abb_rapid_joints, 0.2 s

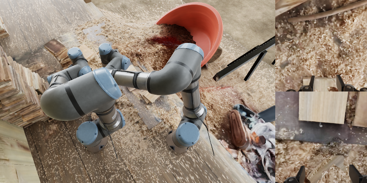R joints -31 -116 -95 -58 92 109, 430 203 57, -2 3 -100, -77 -64 0, 78. L joints -58 -87 -131 -53 88 -53, 400 349 55, 0 -4 -100, 100 -10 1, 42. Camera -181 16 984, 48 -2 -88, 1 -100 2
T_ROB_R: MoveAbsJ [-30.8,-116.2,-94.9,-58.3,91.9,109.3], vmax, fine, tool0;
T_ROB_R: g_MoveTo 77.9;
T_ROB_L: MoveAbsJ [-58.5,-87.2,-130.9,-53.0,88.1,-53.4], vmax, fine, tool0;
T_ROB_L: g_MoveTo 42.1;

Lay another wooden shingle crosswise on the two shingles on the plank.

T_ROB_R: MoveAbsJ [-30.7,-115.1,-96.8,-57.5,91.9,109.3], vmax, fine, tool0;
T_ROB_R: g_MoveTo 78.1;
T_ROB_L: MoveAbsJ [-59.2,-86.0,-132.1,-53.2,88.0,-54.1], vmax, fine, tool0;
T_ROB_L: g_MoveTo 42.3;
